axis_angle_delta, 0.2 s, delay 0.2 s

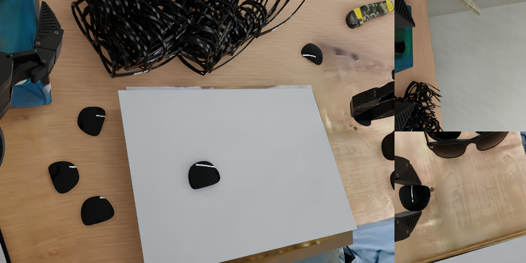R 403 -445 54, -1 0 -100, 14 99 -1, 43. L 482 239 240, 95 -13 -30, -14 -99 0, 108. Camera 153 196 759, 26 -34 -90, -10 -94 33

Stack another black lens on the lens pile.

right position: -1.0 3.1 4.9; rotation: 0.02 -0.05 -1.00 8.8; gripper: 3.5
